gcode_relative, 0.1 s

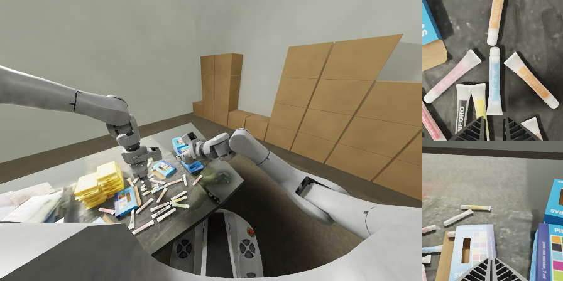R 284 207 140, 51 66 -55, 79 -61 0, 0. L 162 336 49, 1 0 -100, -83 -56 0, 17. Base. Camera -237 25 554, 86 0 -51, 0 -100 0

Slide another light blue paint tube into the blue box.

T2 G91 G1 X1.8 Y-0.5 Z-1.9 A0.1 B-0.2 C-0.1 S16.4
